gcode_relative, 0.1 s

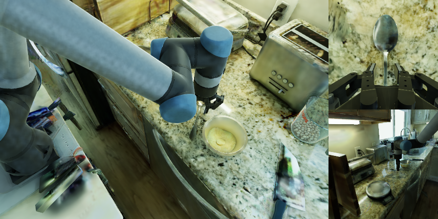R 531 -233 28, 0 0 -100, 55 -83 0, 34. Camera 185 -464 620, 35 43 -83, 78 -63 0

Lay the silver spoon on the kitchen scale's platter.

G91 G1 X0.0 Y0.0 Z0.0 A0.0 B0.0 C0.1 S0.1
